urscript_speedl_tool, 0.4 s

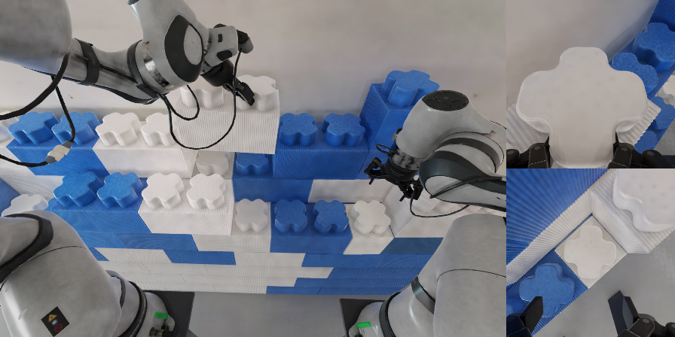R 394 605 446, 11 99 13, 73 0 -68, 89. L -31 387 623, 45 81 37, 66 -3 -75, 57. Camera 1603, -1 74 67, 100 2 0

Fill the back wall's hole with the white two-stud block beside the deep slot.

speedl(in_tool([0.000, 0.000, 0.000, 0.00, 0.00, 0.00]), a=5) # right
rq_move(0) # right
speedl(in_tool([-0.018, -0.008, 0.011, -0.03, 0.05, 0.00]), a=5) # left
rq_move(209) # left
